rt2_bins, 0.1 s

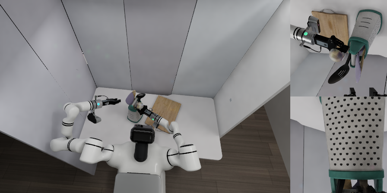R 432 59 214, 54 84 -7, -84 54 0, 15. L 380 196 378, 56 -62 -55, 45 78 -43, 31. Camera -186 -24 1324, 54 2 -84, 7 -100 2

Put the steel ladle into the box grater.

0 129 127 128 128 128 128 255 128 128 128 128 128 128 122
